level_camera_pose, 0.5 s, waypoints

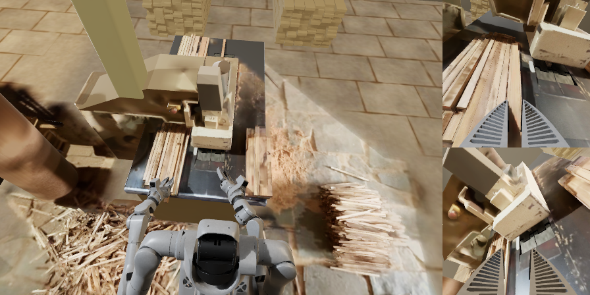R 32 1212 595, -33 40 86, 70 71 -6, 46. L -286 1323 592, 21 56 80, 97 -23 -9, 22. Camera 1426, 2 85 53, 100 -2 0
R508803399467540586570571494046 L428831398521556580597477491022

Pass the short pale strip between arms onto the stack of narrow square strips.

R509803398467540585570571493048 L421833413510558581599497490011
